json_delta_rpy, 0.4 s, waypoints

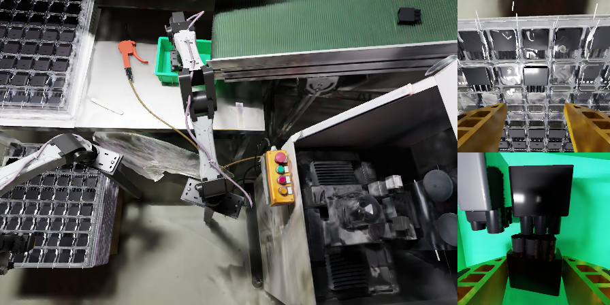R 438 42 38, 13 6 -99, 41 -91 0, 52. L -370 412 -219, 4 -1 -100, -29 96 -2, 62. Camera -161 -247 956, 34 2 -94, 32 -94 10

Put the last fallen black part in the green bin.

{"right": {"position": {"x": 1.0, "y": 0.6, "z": 1.9}, "rotation": {"roll": 0.1, "pitch": -0.2, "yaw": 0.0}, "grip": 0.12}, "left": {"rotation": {"roll": 0.0, "pitch": 0.1, "yaw": 0.0}, "grip": 0.67}}
